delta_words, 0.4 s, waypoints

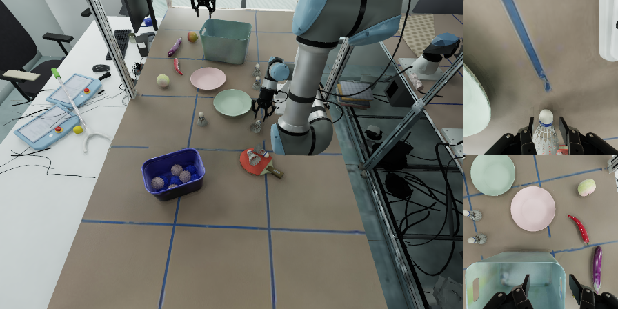R -154 672 1469, 0 100 1, -98 0 22, 70. L 168 954 916, -21 86 -46, 92 0 -40, 47. Camera 988, 1 82 58, 100 -1 0

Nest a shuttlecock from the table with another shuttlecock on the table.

R right 0 tipaway 0 close 1 L left 3 down 14 near 5 tipaway 0 close 39
